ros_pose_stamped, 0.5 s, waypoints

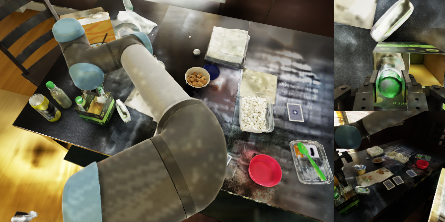R 577 436 164, 0 0 -100, -97 25 0, 26. Camera 134 173 855, 45 0 -89, 0 -100 0
pose: {position: {x: 0.5772, y: 0.4355, z: 0.1642}, orientation: {x: 0.612, y: -0.791, z: -0.002, w: 0.001}}
gripper: {position: 0.0256}

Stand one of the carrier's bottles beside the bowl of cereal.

pose: {position: {x: 0.5780, y: 0.4212, z: 0.3292}, orientation: {x: 0.612, y: -0.791, z: -0.002, w: 0.000}}
gripper: {position: 0.0002}
